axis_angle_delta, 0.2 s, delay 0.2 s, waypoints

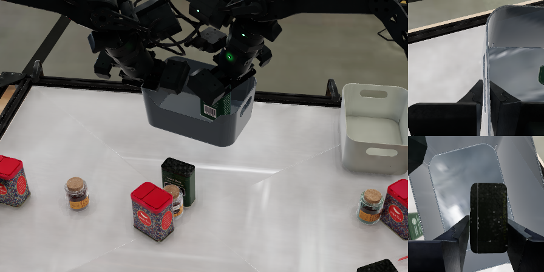R 174 -41 151, 22 30 -93, 84 -55 2, 32. L 201 90 136, 47 -21 -86, -31 -95 6, 2. Camera -747 -124 817, 76 9 -64, 12 -99 0

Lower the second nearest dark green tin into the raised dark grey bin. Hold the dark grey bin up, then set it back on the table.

right position: 0.0 0.1 -0.5; rotation: 0.08 -0.76 0.64 0.3; gripper: 0.0
left position: 0.0 0.0 0.1; rotation: -0.76 0.61 -0.25 0.2; gripper: 0.0
